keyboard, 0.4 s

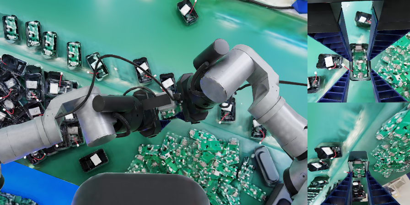R 61 1038 200, -28 96 -6, 24 1 -97, 30. L 33 1066 194, 63 76 16, 25 0 -97, 42. Camera 1142, 0 98 21, 100 0 0

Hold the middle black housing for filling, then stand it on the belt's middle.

R> d40 r42 s9 x1 L> x42
